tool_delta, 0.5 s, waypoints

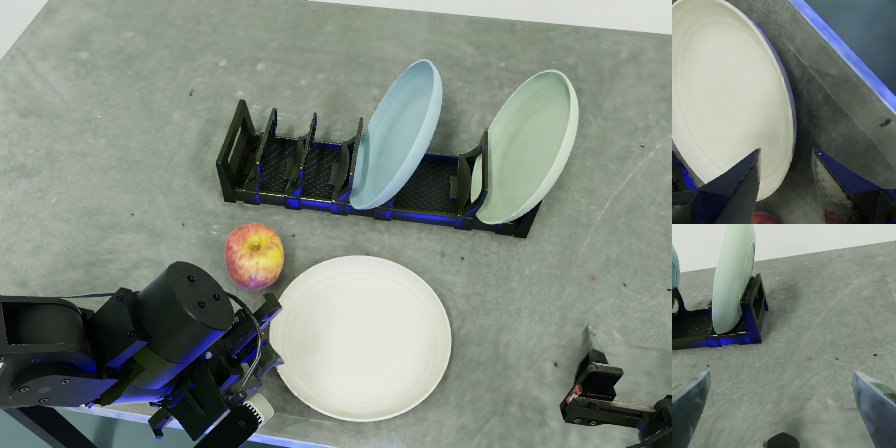R 276 500 231, 4 26 96, 98 18 -9, 88. L -72 556 233, 49 81 31, -69 58 -44, 31. Camera 614, 0 80 60, 100 0 0

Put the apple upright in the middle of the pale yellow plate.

R500500500 L441533402496500500513
